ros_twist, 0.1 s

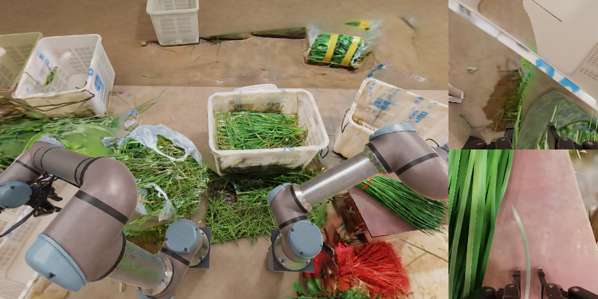R 368 -874 329, 0 0 -100, 100 -9 0, 20. L 109 721 569, 6 -17 -98, 94 35 0, 40. Camera -174 49 1438, 54 3 -84, 3 -100 -1

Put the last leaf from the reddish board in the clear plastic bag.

right_twist: {linear: {x: -0.001, y: 0.001, z: -0.012}, angular: {x: 0.00, y: 0.00, z: 0.00}}
right_gripper: {position: 0.020}
left_twist: {linear: {x: 0.000, y: 0.000, z: 0.000}, angular: {x: 0.00, y: 0.00, z: 0.00}}
left_gripper: {position: 0.040}
